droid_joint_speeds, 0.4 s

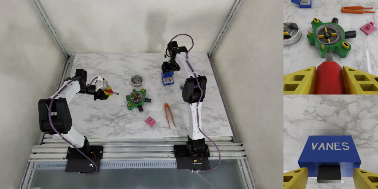R joints 12 138 132 -71 0 -1, 514 -212 97, 24 4 -97, 19 -98 0, 55. L joints 3 94 62 -47 60 76, 312 168 149, 12 -87 -48, -99 -14 1, 30. Camera -171 -4 943, 51 -2 -86, -1 -100 1

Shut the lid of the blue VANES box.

[0.00, 0.02, 0.04, -0.02, 0.00, 0.00, 0.80, 0.00, 0.00, 0.00, 0.00, 0.00, 0.00, 1.00]
